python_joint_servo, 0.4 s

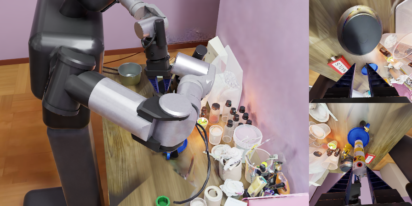R joints -75 -55 67 -109 -95 65 50, 307 -21 196, -10 36 -93, -96 -28 -1, 40. L joints -46 73 -59 -123 66 62 -39, 305 176 109, 14 -19 -97, 89 -40 20, 35. Camera 104 -983 1110, 11 73 -67, 99 -14 0
right.servo_j([-1.310, -0.964, 1.161, -1.900, -1.660, 1.130, 0.874])
right.gripper.move(0.040)
left.servo_j([-0.804, 1.269, -1.023, -2.154, 1.158, 1.086, -0.674])
left.gripper.move(0.035)

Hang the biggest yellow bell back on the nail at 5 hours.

right.gripper.move(0.029)
left.servo_j([-0.749, 1.103, -0.976, -2.158, 1.022, 1.137, -0.960])
left.gripper.move(0.036)
